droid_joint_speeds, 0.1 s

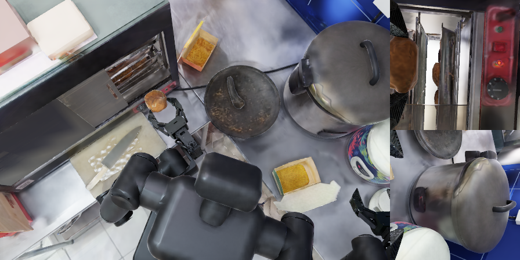R joints 21 -23 -71 -152 6 74 95, 269 -456 416, 78 26 -57, 34 -94 3, 95. L joints 24 18 -24 -134 -165 -8 -91, 321 332 266, 52 83 -22, -85 52 -5, 74. Camera 7 49 1428, 22 9 -97, 36 -93 0

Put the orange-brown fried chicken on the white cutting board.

[0.00, 0.00, 0.00, 0.00, 0.00, 0.00, 0.00, 0.00, 0.13, -0.16, -0.09, 0.41, -0.11, 0.50, -0.04, 0.33]
